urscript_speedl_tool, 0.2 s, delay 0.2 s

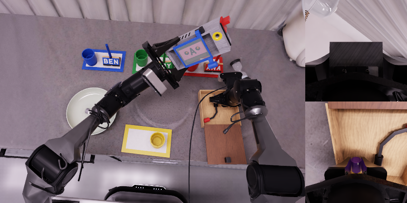R 307 739 277, 12 98 18, -99 13 -1, 21. L 86 458 321, 81 -40 43, -58 -69 44, 70. Camera 762, 1 94 35, 100 -1 0

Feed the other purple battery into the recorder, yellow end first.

speedl(in_tool([-0.028, -0.010, -0.081, 0.01, -0.07, -0.01]), a=5) # right
rq_move(255) # right
speedl(in_tool([0.000, 0.000, 0.000, 0.00, 0.00, 0.00]), a=5) # left
rq_move(169) # left
